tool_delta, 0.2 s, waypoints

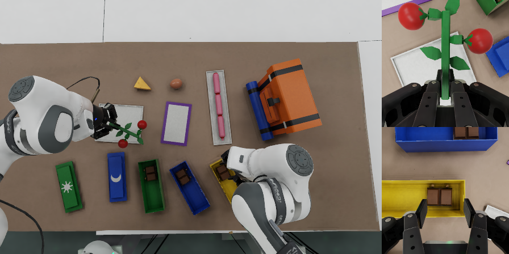R 125 777 -63, -32 93 -16, -47 -1 88, 58. L -288 766 100, 26 96 -12, -42 0 -91, 11. Camera 870, -1 99 12, 100 1 0

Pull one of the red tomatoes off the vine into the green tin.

R530536485502501499501 L532506495495497520489
